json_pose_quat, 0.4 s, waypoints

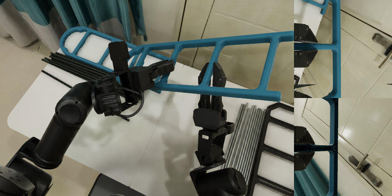R 514 -11 364, 80 35 50, 0 82 -57, 16. L 511 117 297, 81 -33 -48, 0 -82 57, 16. Camera 150 28 888, 35 16 -92, 42 -91 0
{"right": {"position": [0.514, -0.011, 0.364], "rotation": [0.855, -0.267, 0.424, -0.132], "gripper": 0.016}, "left": {"position": [0.511, 0.117, 0.297], "rotation": [0.266, 0.848, 0.138, 0.437], "gripper": 0.016}}

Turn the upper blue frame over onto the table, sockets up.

{"right": {"position": [0.524, 0.012, 0.436], "rotation": [0.790, -0.449, 0.354, -0.223], "gripper": 0.001}, "left": {"position": [0.525, 0.098, 0.320], "rotation": [0.447, 0.754, 0.226, 0.424], "gripper": 0.000}}
